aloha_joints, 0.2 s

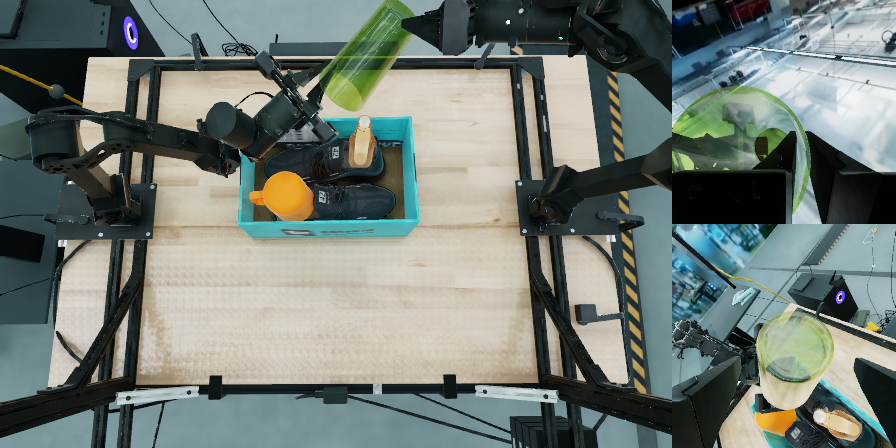R joints -31 73 96 -46 -10 37, 168 -124 436, 31 86 -41, 60 -51 -61, 79. L joints 12 101 49 74 -23 -155, 165 5 328, 57 -75 34, 70 66 28, 7. Camera -244 -4 981, 22 0 -98, -1 -100 0
[0.218, 1.769, 0.850, 1.283, -0.410, -2.701, 0.09, -0.543, 1.272, 1.670, -0.801, -0.171, 0.649, 0.99]

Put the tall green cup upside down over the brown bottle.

[0.204, 1.782, 0.869, 1.297, -0.443, -2.736, 0.00, -0.541, 1.297, 1.698, -0.820, -0.169, 0.668, 1.00]
